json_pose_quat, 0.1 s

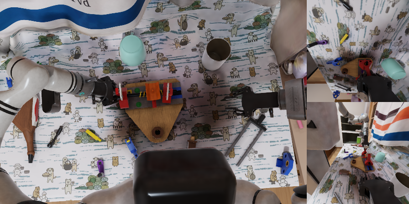R 257 -213 149, 10 83 -56, 99 -5 10, 27. L 317 127 114, 3 -50 -86, 100 6 0, 20. Camera 109 28 964, 20 -1 -98, -7 -100 0
{"right": {"position": [0.257, -0.213, 0.149], "rotation": [0.292, -0.623, -0.625, -0.370], "gripper": 0.027}, "left": {"position": [0.317, 0.127, 0.114], "rotation": [0.188, 0.662, 0.703, -0.180], "gripper": 0.020}}

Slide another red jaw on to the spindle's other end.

{"right": {"rotation": [0.292, -0.623, -0.624, -0.371], "gripper": 0.026}, "left": {"position": [0.318, 0.120, 0.115], "rotation": [0.189, 0.663, 0.702, -0.180], "gripper": 0.000}}
